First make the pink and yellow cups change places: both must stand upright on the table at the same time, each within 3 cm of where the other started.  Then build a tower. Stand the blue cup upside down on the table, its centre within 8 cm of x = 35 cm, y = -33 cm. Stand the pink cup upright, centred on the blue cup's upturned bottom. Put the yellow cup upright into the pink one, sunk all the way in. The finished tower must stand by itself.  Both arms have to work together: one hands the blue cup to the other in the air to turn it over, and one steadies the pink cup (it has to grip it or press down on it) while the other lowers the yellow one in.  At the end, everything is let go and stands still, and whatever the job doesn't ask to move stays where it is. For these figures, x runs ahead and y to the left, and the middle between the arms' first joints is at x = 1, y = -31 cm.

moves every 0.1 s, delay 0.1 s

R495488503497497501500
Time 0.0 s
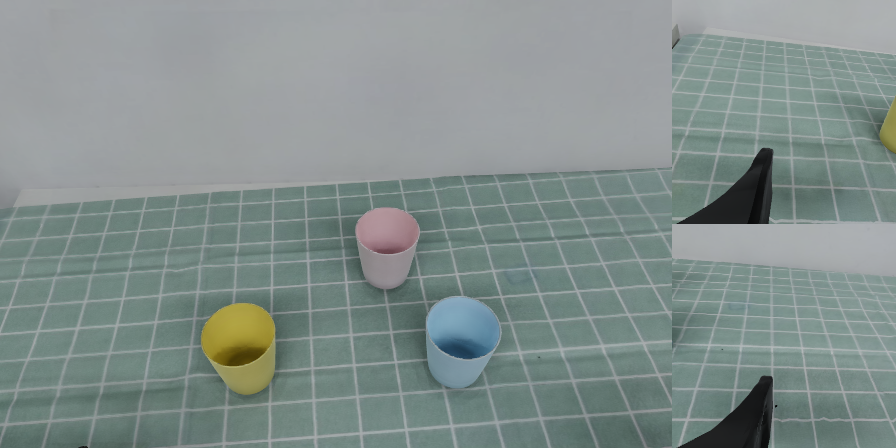C547 R583608291505537593599488499101 L435606292502536593599488502101

R490476507494494501500
R482459517491491502500
R477450526489489502500
R470451538487487502500
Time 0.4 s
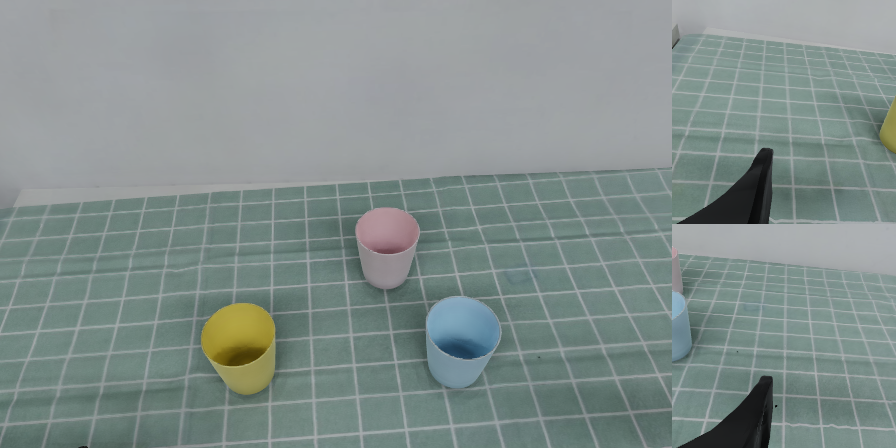C547 R577595297495547588599491511101 L435606292502536593599488502101

R465456546486486501500
R459467553485487500500
R456475557486488499500
R452487558486489498500 L505495502495504501500
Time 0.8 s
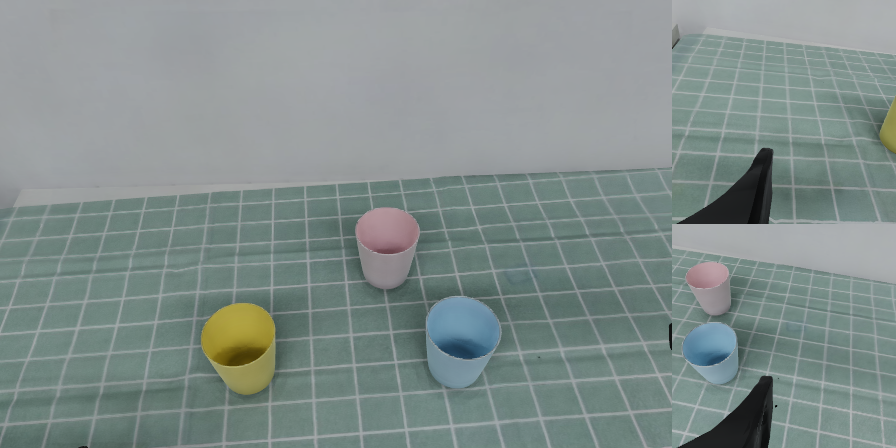C547 R566585312482560578596495526101 L435606292502536593599488502101

R448495558487489498500 L510490505491507502500
R444506555488489498500 L520482513485513504500
R443513552488489497500 L526478520481516505500
R440521546489490497500 L532482528479519508500
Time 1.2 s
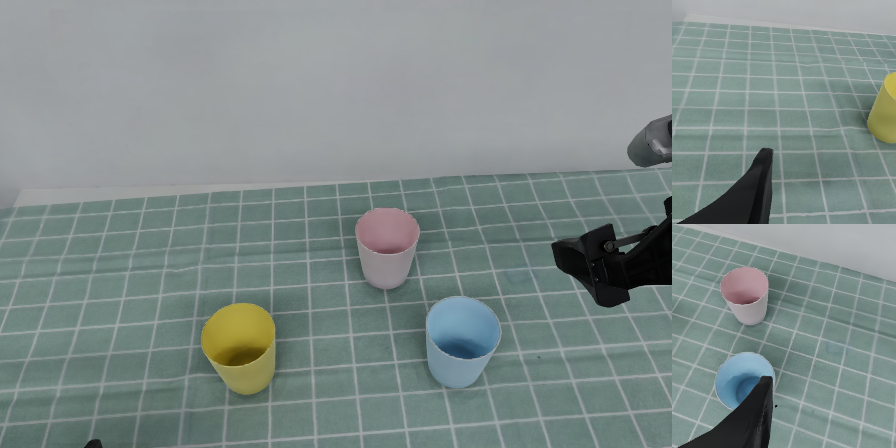C547 R548587331475572565592497539101 L440602295511550586599490493101

R439526542490491497500 L536487533478520509500
R438533536490492497500 L542498538478520510500
R439538532491492497500 L547506540478520511500
R446541527493493497500 L548519540481518511500
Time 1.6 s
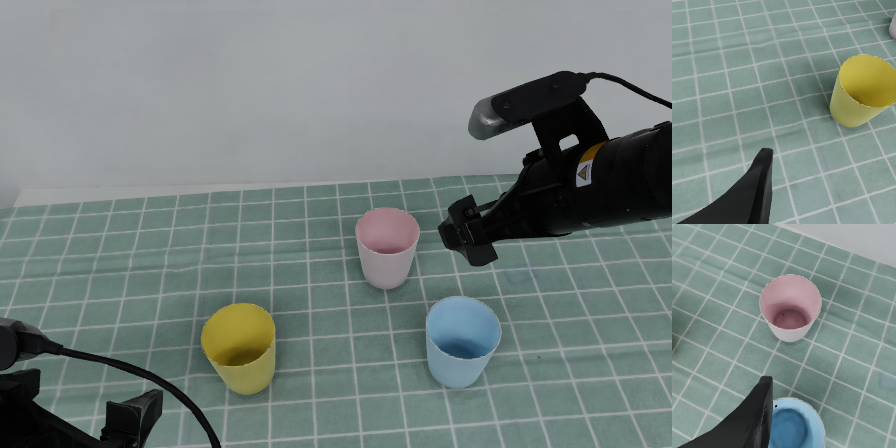C547 R528598344471580552587500549101 L453600306523572566596496472101

R454543524494494497500 L545529539484516510500
R468537520497496498500 L533532531490510506500
R478530518 L523531525496506504500
R488515513 L513517516500503501500
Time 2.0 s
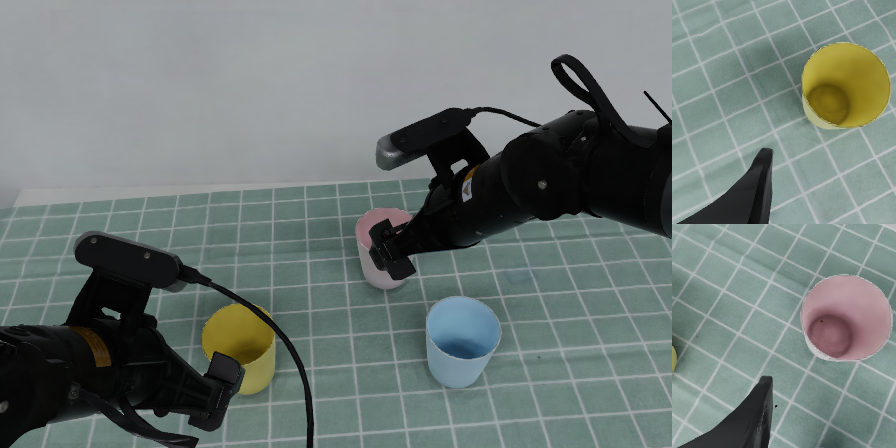C547 R516613350472585545585500553101 L464611316523584550592499460101

R493503509 L508506510
R496496506 L505500505
R496494505 L504499504
R497494505 L504499504
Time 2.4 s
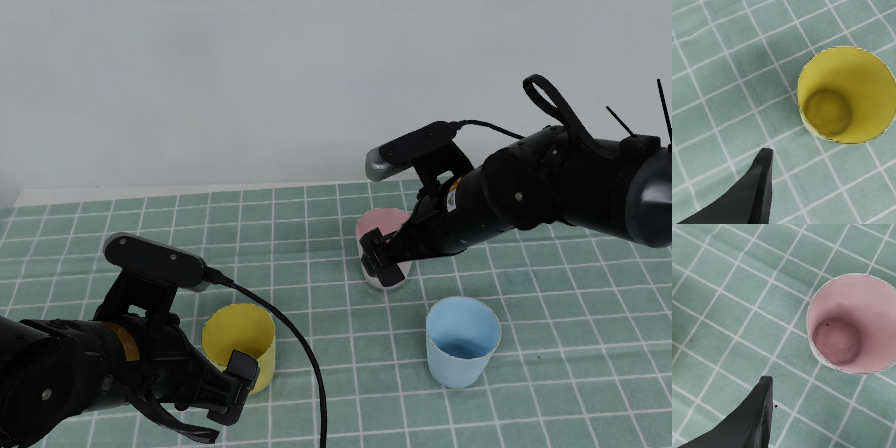C547 R515615351472585545585500553101 L465613317523584550591500459101

R497495505 L504499504
R497496503 L503498503
R498498502 L502499502
hold
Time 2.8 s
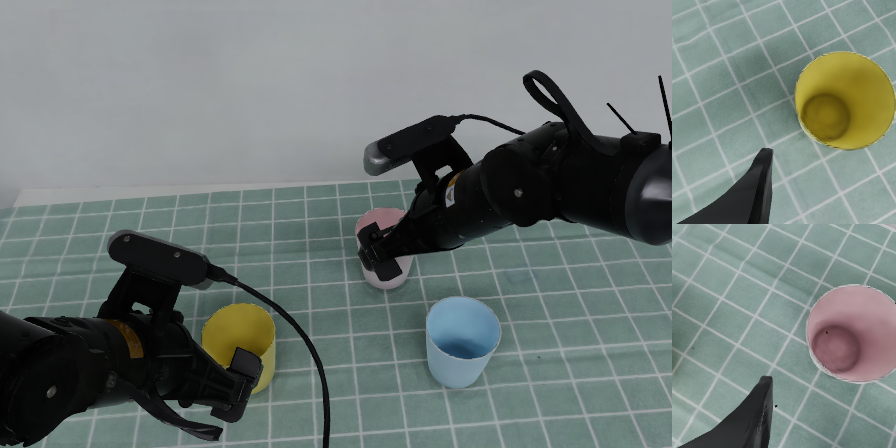C547 R514614352471584546585500553101 L466613318523583550591500459101

hold
hold
hold
R499507509499501500500 L503508506
R498515519499502500500 L506516513
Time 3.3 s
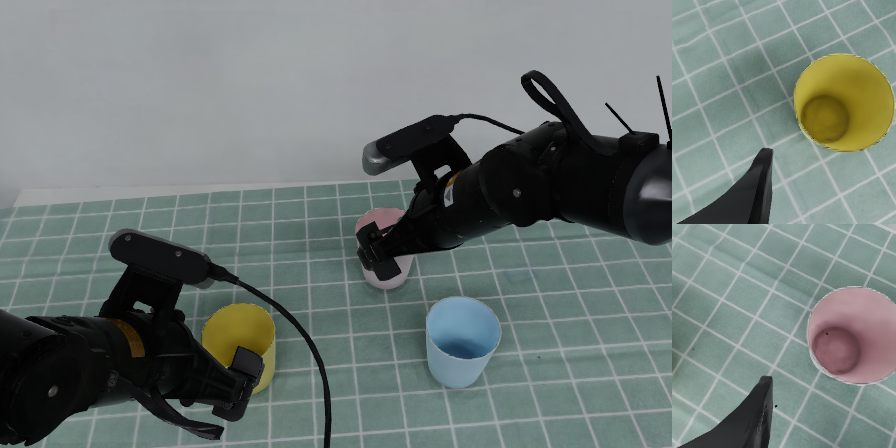C547 R514614353471584546585500553101 L466614319523583550591500458101

R496523522 L508523518
R495528521 L509526521
R495529520 L510527523
R494528520 L510527523
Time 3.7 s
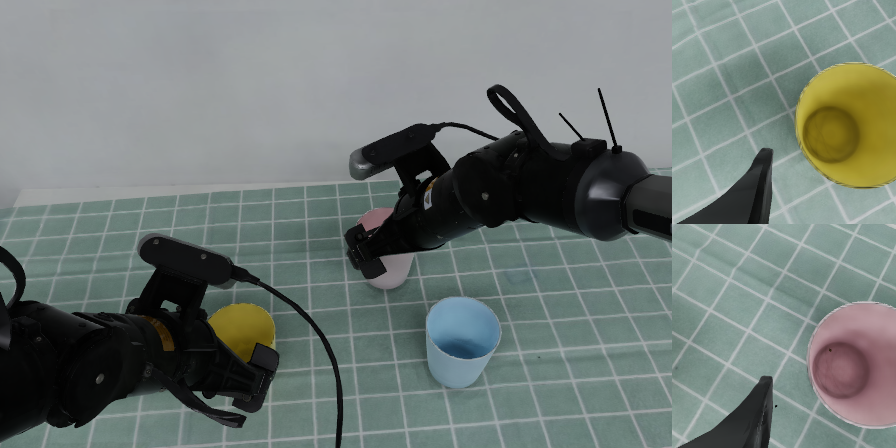C547 R511623359472584546585500553101 L469622325523584550591500458101

R496521516 L508521518
R497515513 L506515513
R500507508501501500485 L503508507501500499485
R502502505501501501485 L501503504501500499485
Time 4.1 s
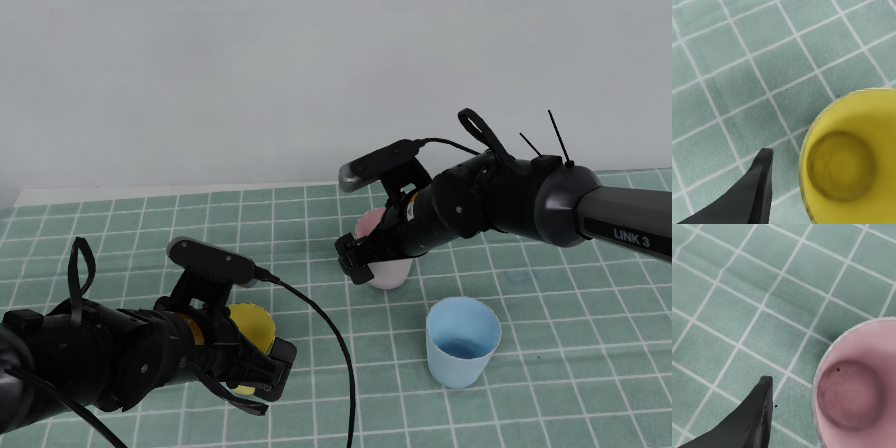C547 R509630363472584546585500553091 L471629330523583550591500458090

R503500503500501501465 L500501502500500500465
R503500502500501500472 L499500500500499500472
R504500502499501500485 L499500500500499500485
R504500501499501500488 L499501499500499500487
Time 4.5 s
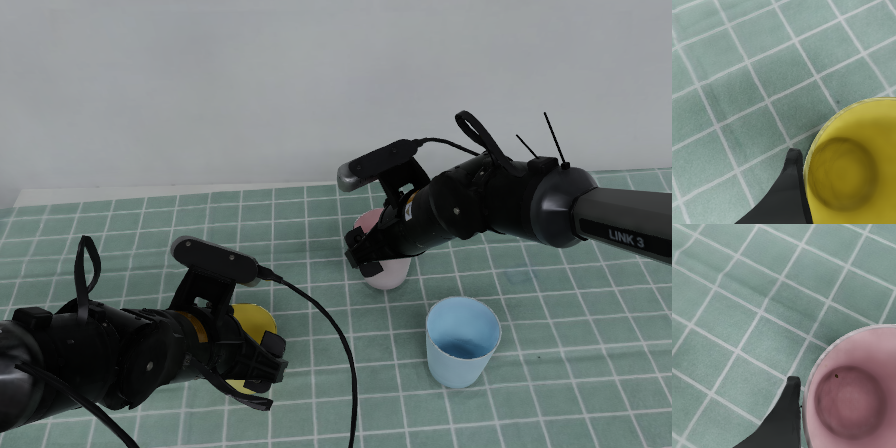C547 R509630363471584547585500553072 L472629330523583551591500458072

R504489501499501500488 L499489500500500500487
R503478501499501500488 L500478500499500500487
R502470500 L500470499
R501464500 L499466499
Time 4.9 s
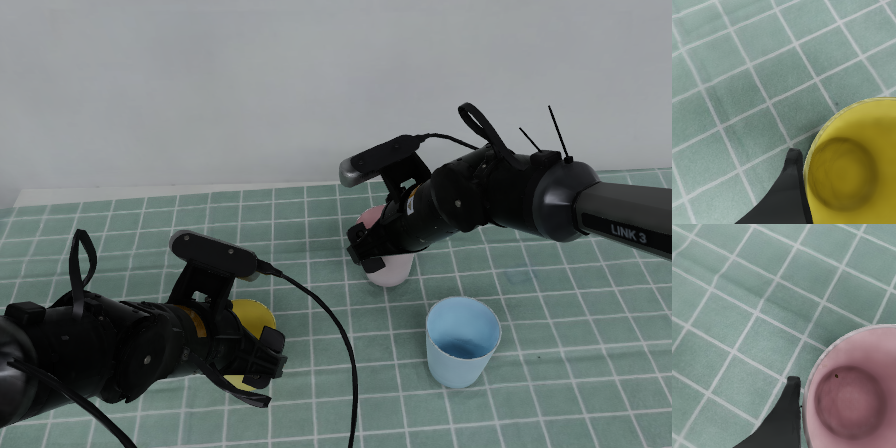C547 R509627364472585546585500552072 L472624331523583550591500458072

R501472499 L498477498
R501483499 L498488498
R501491499 L498495498
R501494499 L498496499
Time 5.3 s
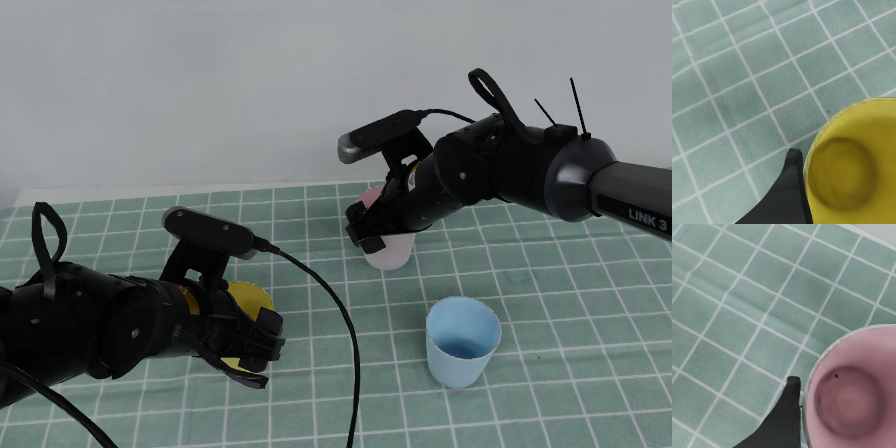C547 R509621364472584546585500552072 L472620330523584550591500458072

R501494499 L498496500
R501494499 L498496500
R501494499 L499496500
R501495500 L499497500
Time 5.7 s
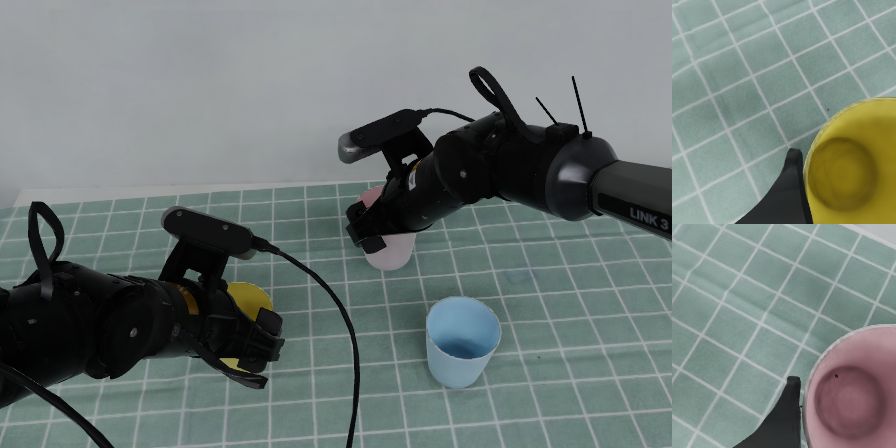C547 R509620364472584546585500552072 L472619330524584550591500458072

R500497500
hold
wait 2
L497498514501497500490
L494496528501495500490
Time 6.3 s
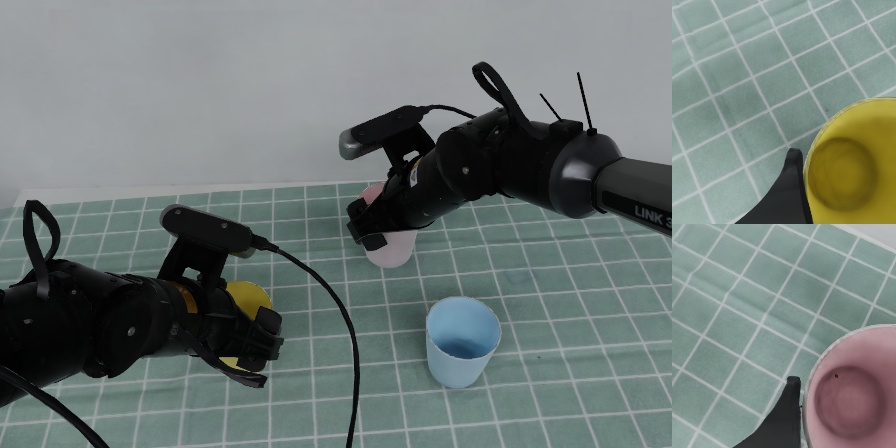C547 R510620364472584546585500552072 L472618331524583550591500458072

R490501494500498500490 L484496550500491500490
R479501488500495500490 L476499564499488501490
R462502476500491500490 L468502570498487501490
R446504464500487500490 L464504569498486501490
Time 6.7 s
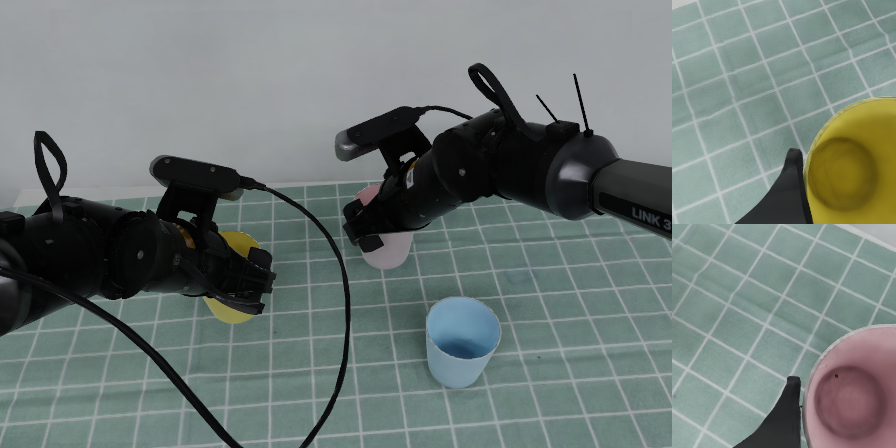C547 R506619362470584545584500555072 L466615351518582554595500470072

R438506455500484500490 L467507554498489501490
R437507451500483499490 L472508539498492501490
R439508449500483499490 L484508520498495500490
R441510447500484499490 L492507508
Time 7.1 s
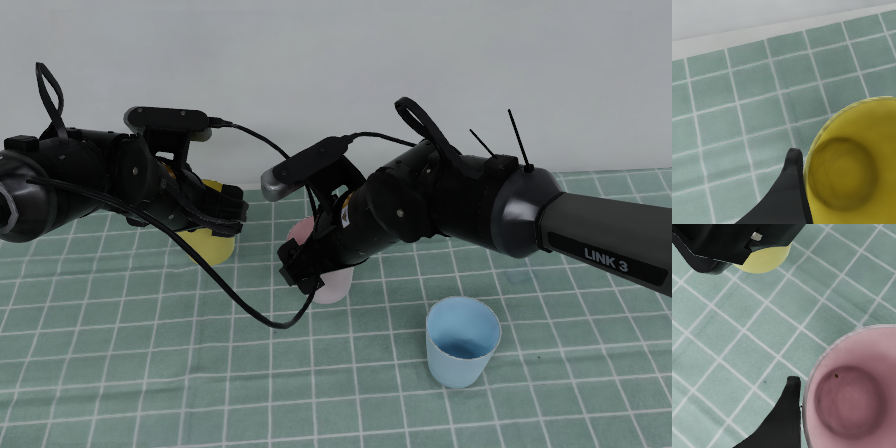C547 R485619347462584540573501568072 L457616367511583555598499481072

R448514448500485499490 L497507501
R454517451500486499490 L500506500
R471525468500490499490 L500506500
R484532483501494499490 L500506500
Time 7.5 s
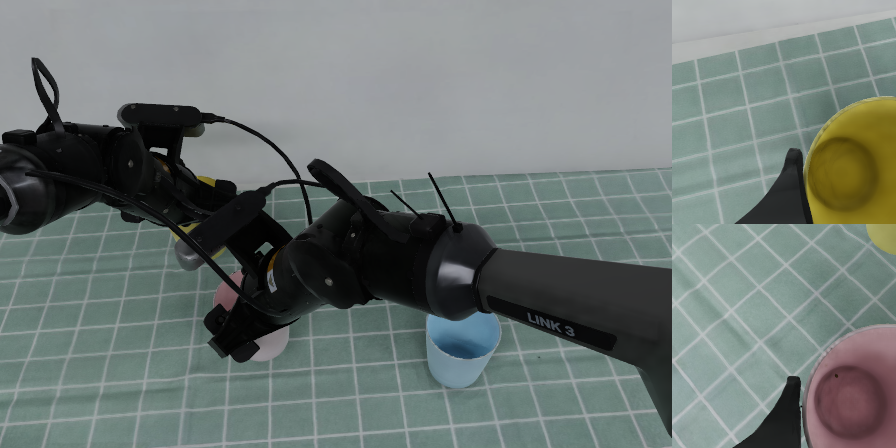C547 R470621331457584533561501579072 L456616367511583555598499481072

R494531494 L500505500
R499527497 L500502500
R500519498 L500501500
R500514498
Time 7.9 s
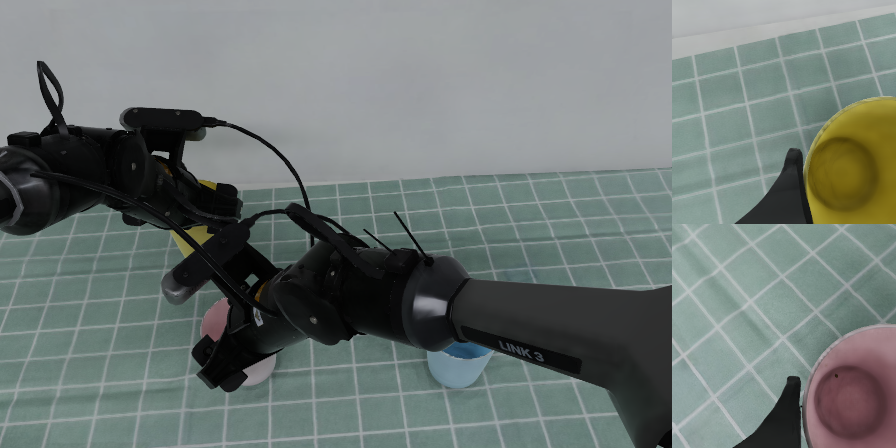C547 R469627330456584533561501579072 L456617367511583554598499481072

R500511498500499499521
R500512497500499499521
R505499494500499499514 L513500502500503500490
R510486490 L526500505500506500490
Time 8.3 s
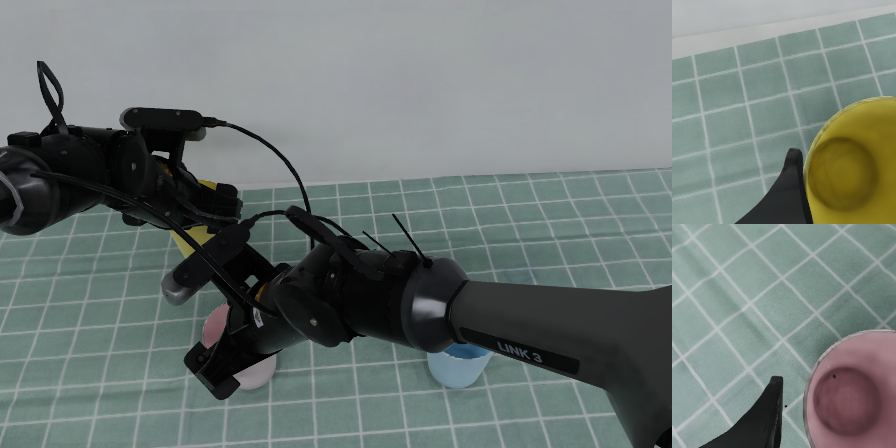C547 R469628330456583533561501579091 L456618367511583554598499481072

R524469489500500498500 L548500507500510500490
R535455488500502499500 L566501507500514500490
R556460493500506498509 L577502503500516500490
R573469501499510498509 L580502499500517501490
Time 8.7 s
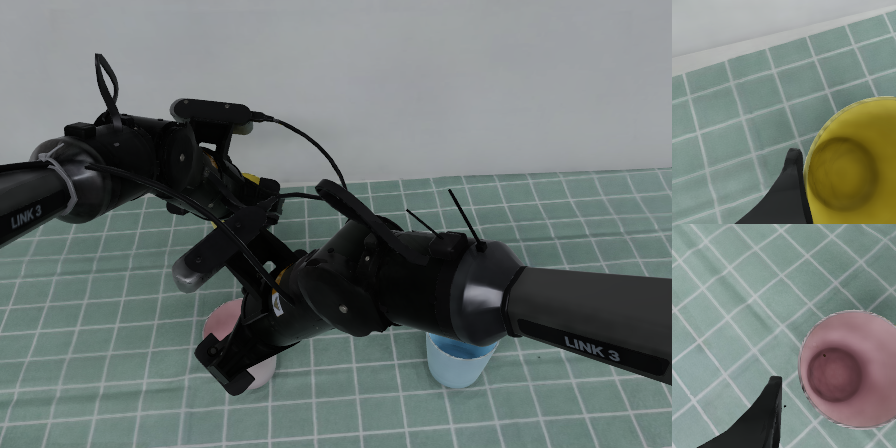C547 R477614326455583534562501578095 L474618370518583553595499468072

R584481502499512498505 L580503494500516501490
R588487498499513498500 L579503490500516501490
R587493490499513498500 L573506487499515501490
R584495485500513499500 L568509485499514501490
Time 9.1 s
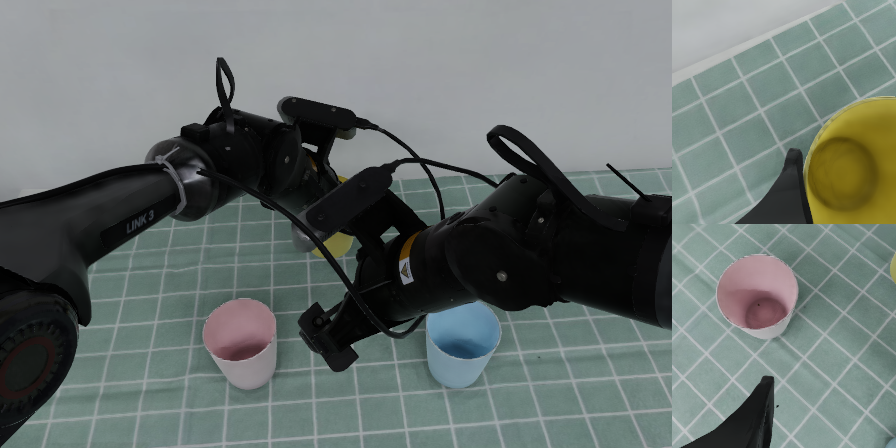C547 R510606325464584540575500567099 L504620367528583547586499449072

R580499480501513500500 L545518488500509501490
R578503476501513500500 L524527492500505501490
R562506477500511500500 L508523497
R547508480500508500500 L501518500
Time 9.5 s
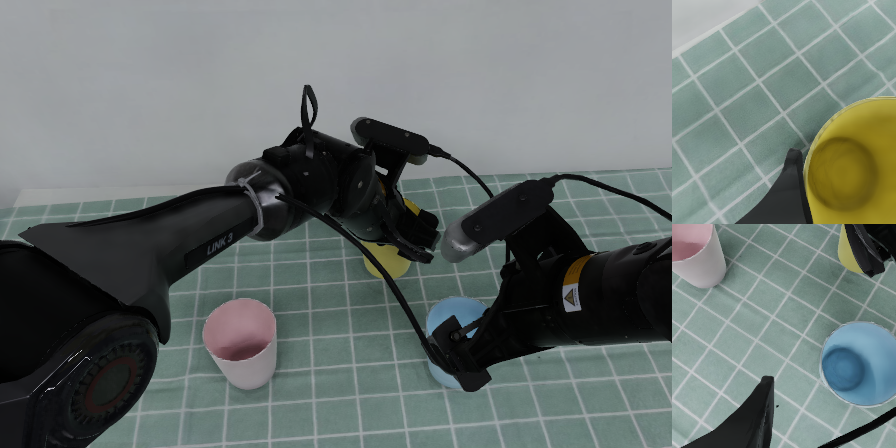C547 R532606318469584545583500556099 L513626364531584545583499444072

R526506488500504500500 L499510500
R511504495 L499504500
R503503499 L499502500501500500521
R501503499 L499502500501500500521
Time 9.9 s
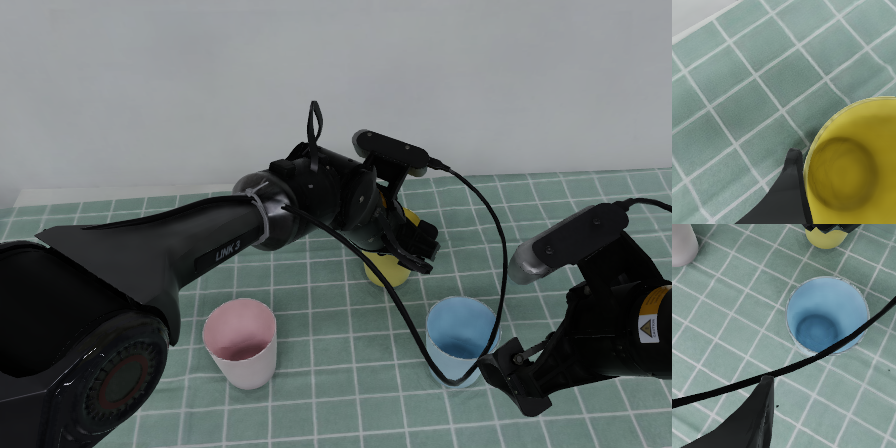C547 R538606315471584547585500553100 L513628364531584545583499444077

R501503499 L496492496501500500515
R501503499 L494481492
R501502499 L491464484
L490452477
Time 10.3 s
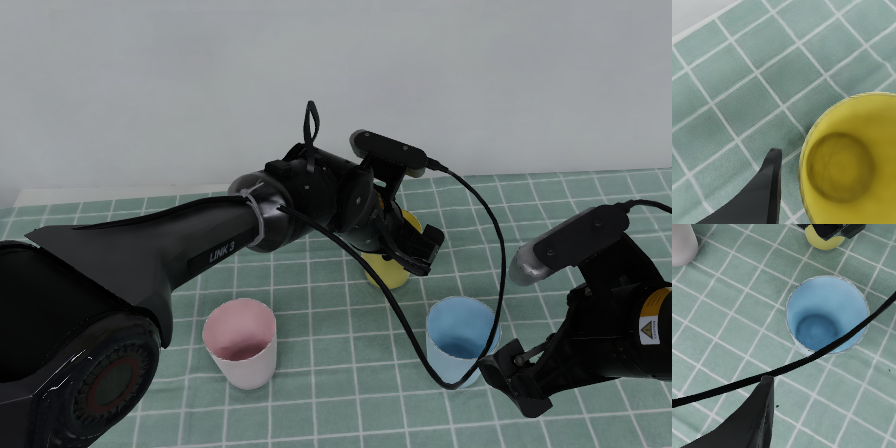C547 R538607315471584547585500553100 L512624362531583545583500444091

L491450462500503500500
L494452449499505501500
L497459437499508501508
L498463431499510501508
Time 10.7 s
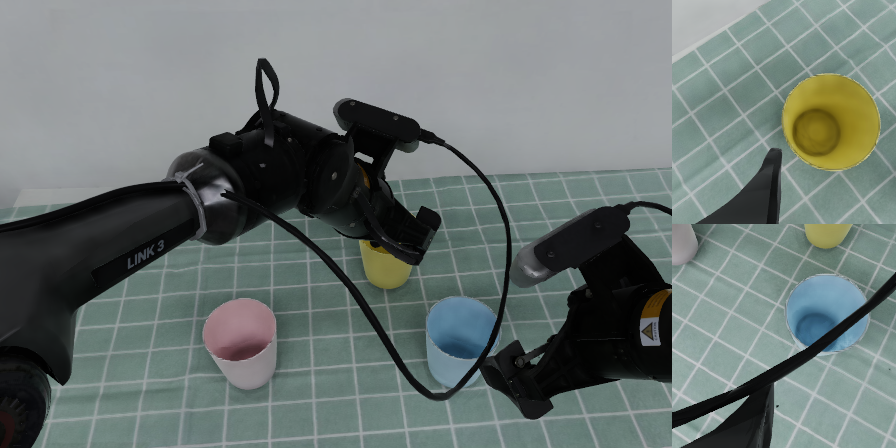C547 R538607315471584546585500553100 L509607349534583545581500441095

L494469428499510501505
L490472428499510501500
R489508511502499501500 L487478429499510501500
R479517521503498502500 L484482431499510501500
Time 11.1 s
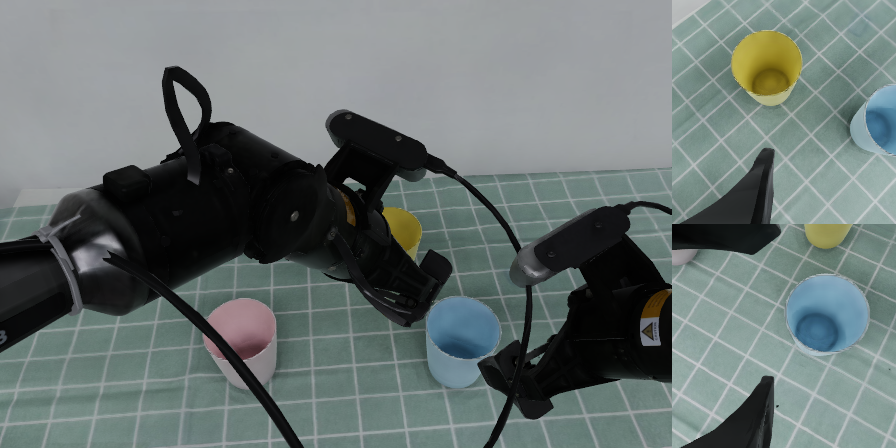C547 R538607316470583547585500553100 L506596327538582542574500433099

R476527524503498501500 L485489443499508501500
R478532523 L486493455499506501500
R484521515 L492498474499504501500
R491510508 L496500486
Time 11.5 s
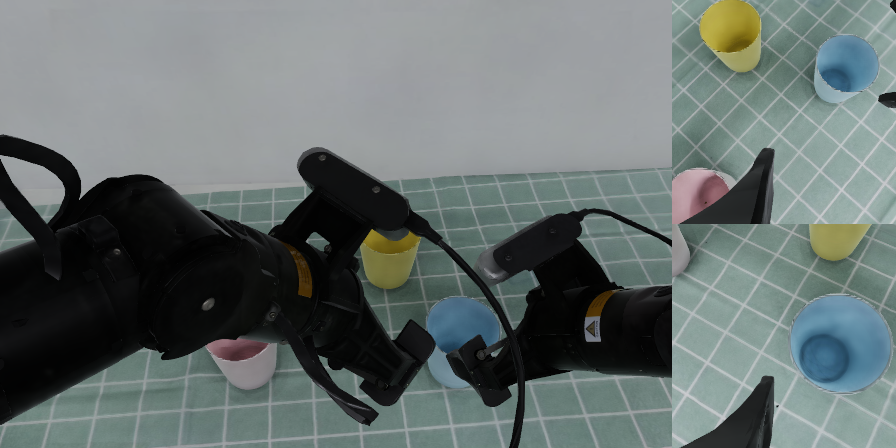C547 R532617323469582548585500553100 L502593312541582539569500428099

R494502503 L498501493
R495501502 L499502495
R495501501 L499502495
R496501501 L498502495
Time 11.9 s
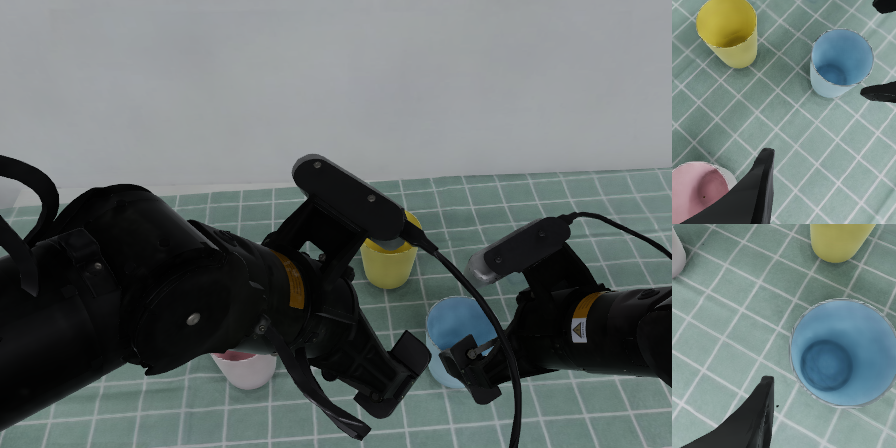C547 R532617323469582549584500554100 L501593311541582539569500428099

R497500502 L499501496
R498499502 L499500497
R498499501
hold
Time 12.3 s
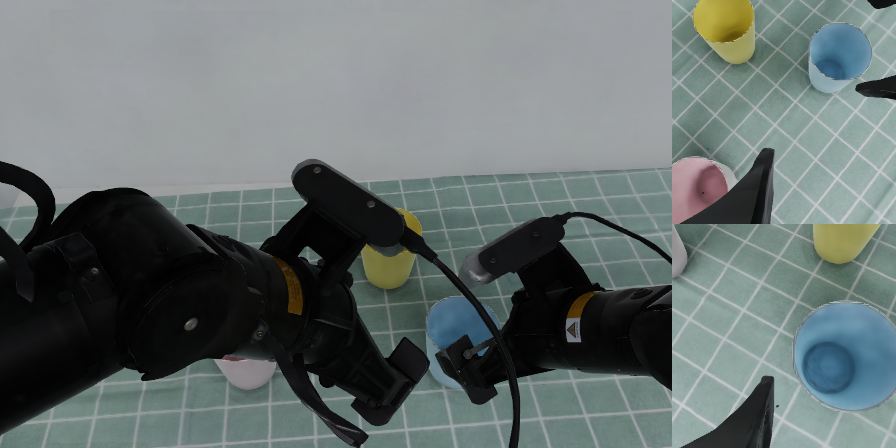C547 R531617323469582549584500554100 L501593310541583538569500427099

hold
hold
hold
R497509506
R493518511
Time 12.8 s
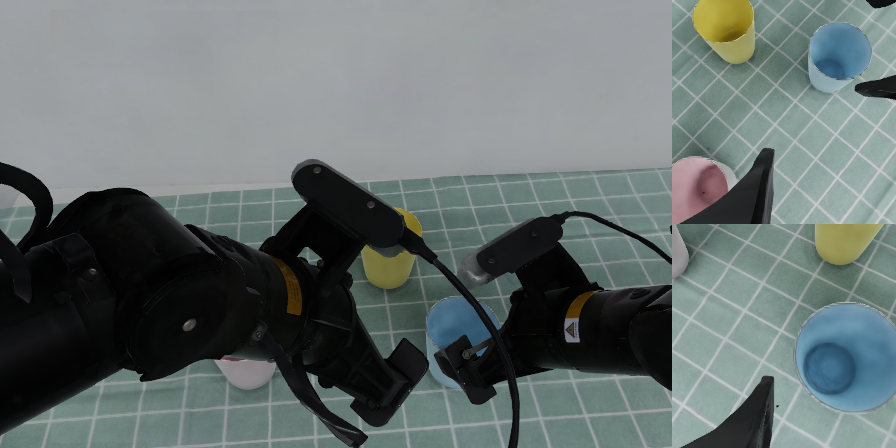C547 R531618324469582548584499554100 L501593310541583538568500427099

R490526516
R489528518
R491522515
R493516512
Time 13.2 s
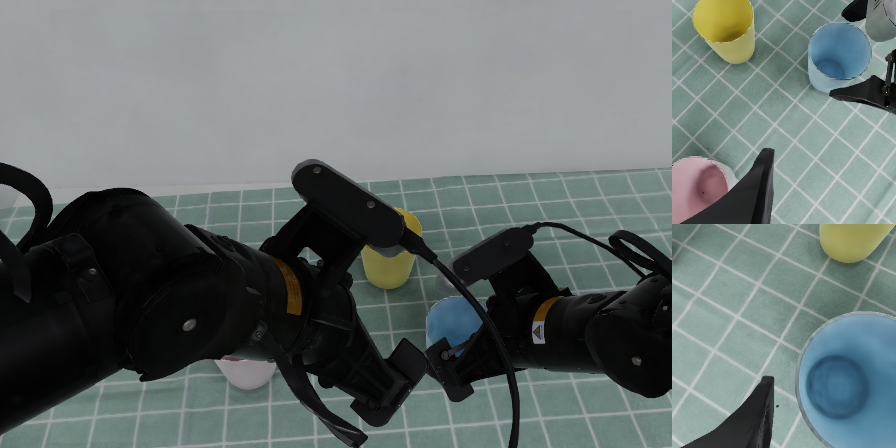C547 R527627329470582548584499555100 L501593310541583538568500427099

R496508507501500501487
R498503504500501501487
R500501502500501501466
R501500501500501501472
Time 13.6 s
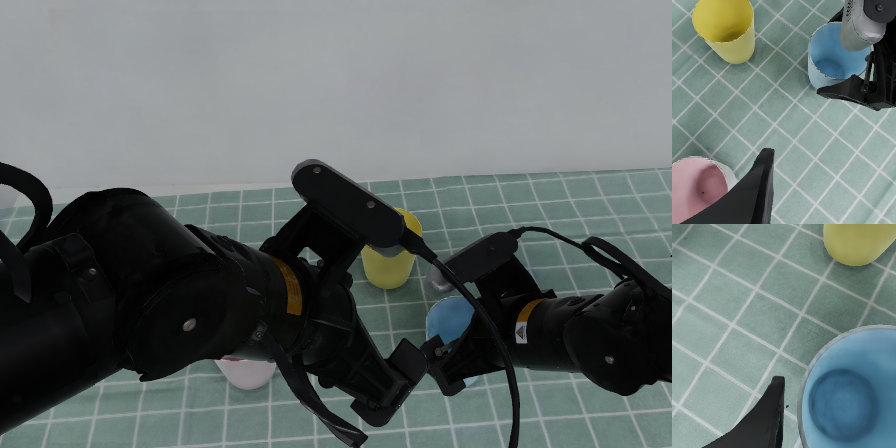C547 R526629330469582549584499555075 L501593310541583538568500427099

R501500501500500500485
R501501500500500500489
R501488500500501501489 L501501504500496497500
R500475501500501501489 L501502507500493494500
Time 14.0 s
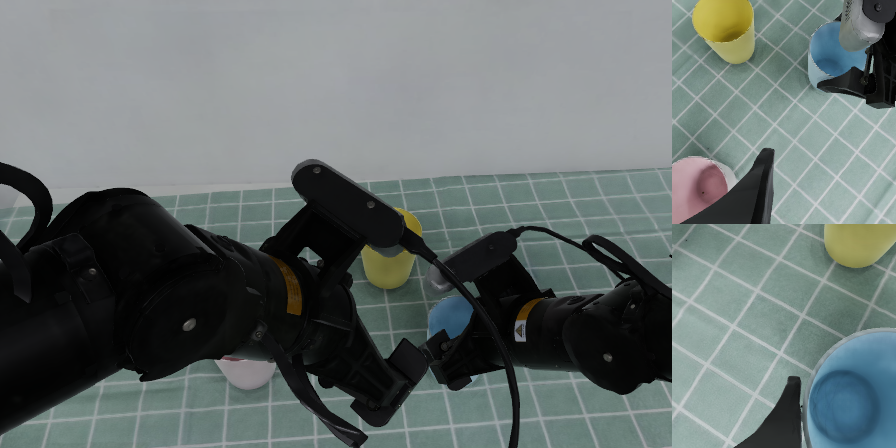C547 R526629330469582549584499555072 L501593310541583538569500427099

R502465506502509508490 L501503513501485487500
R505460511504516515490 L502503520501479481500
R506466514505522524490 L501502523501474474500
R506472515506524529490 L500500525501473471500
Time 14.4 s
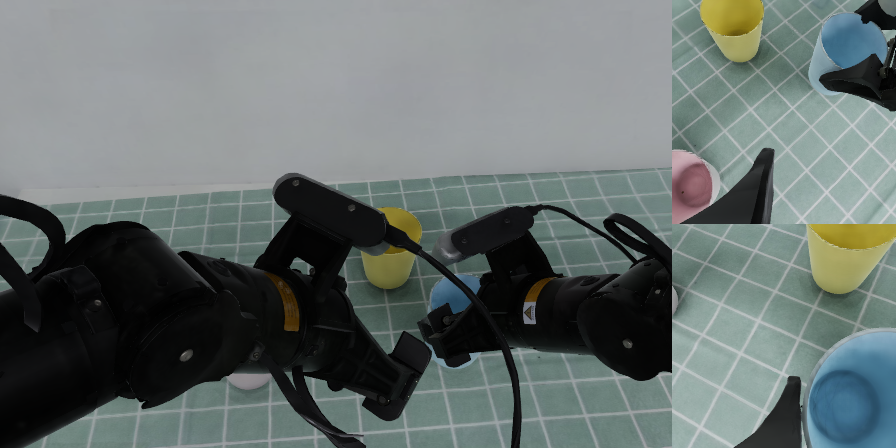C547 R526618334464574557591512540072 L501596314547575547582483445099

R505476511504522533490 L500497522500474467500
R503476507502521537490 L500495519500476465500
R499473501500517539490 L499493513498478464500
R496472496500513540490 L499491509497480462500
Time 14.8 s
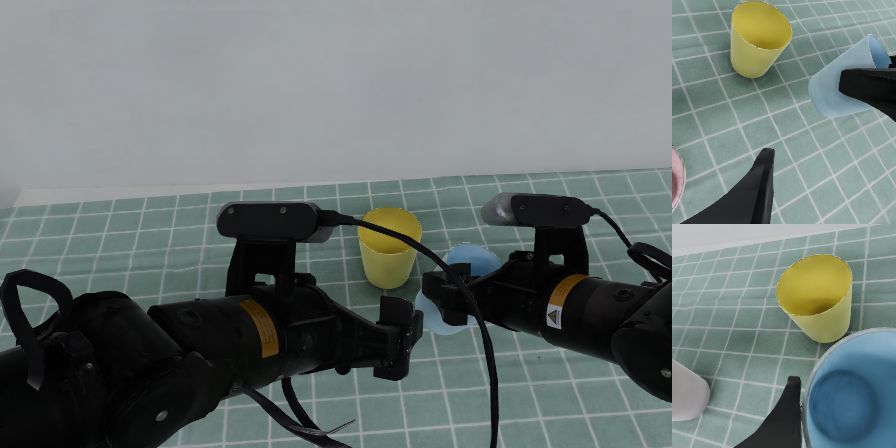C547 R526612337456559568588543520072 L501597318555560557583457465099

R495471491497510541490 L499489504495483461500
R494472487496507541490 L498487501493486460500
R493472482493503541490 L499485494492490460500
R492472478492501540490 L499485489491493460500
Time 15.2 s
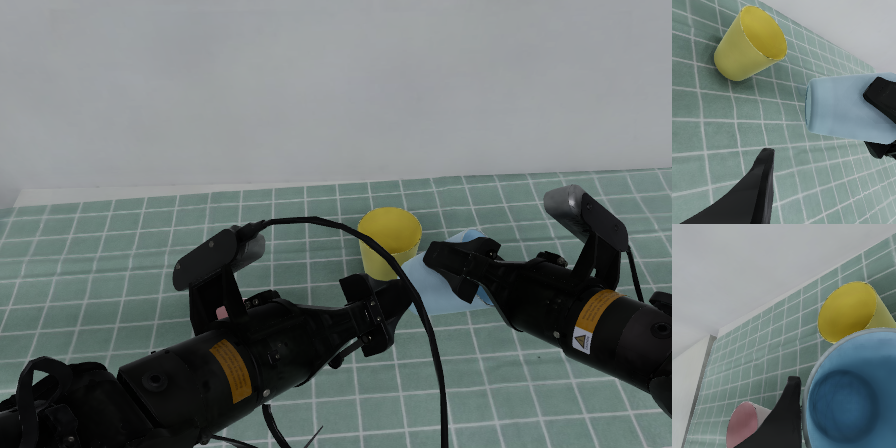C547 R524604334442538572562578508072 L500595318565541564563424486099

R491472474489498539490 L498484485490495460500
R491472471488495539490 L496483482488497460500
R493476472488494534490 L496483481489500463500
R494479472488493530490 L496483480489501467500
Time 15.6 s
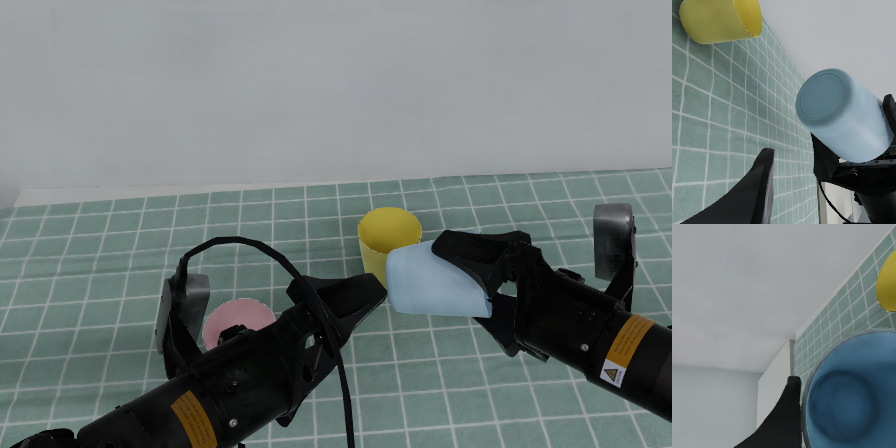C547 R520596326428519567523597498072 L498592312573521565526404502099

R496483478491494522490 L498485484492502475500
R498487482493495516490 L498488487494502481500
R500492489496497509490 L499491493497501489500
R502496493498499505490 L499494497500501494500
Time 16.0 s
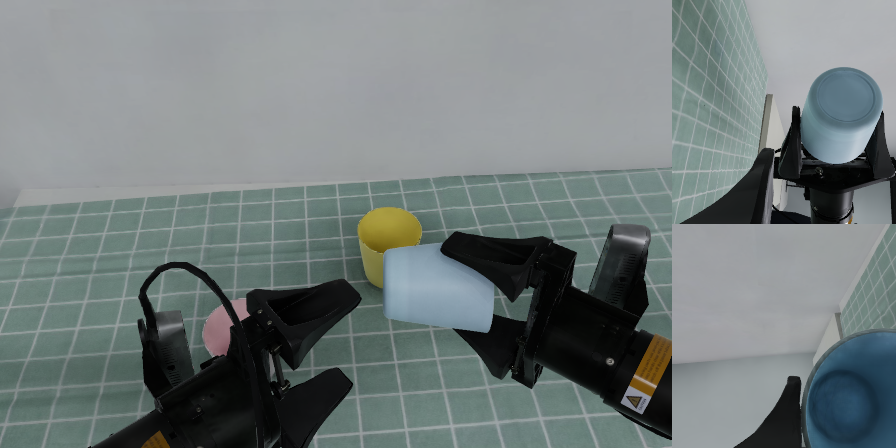C547 R519591321422509562503599489072 L497589308577510563504401511099

R502498496 L500495500501501497500
R502498496 L500496500
R502499496 L501498500
R502499496 L501498500
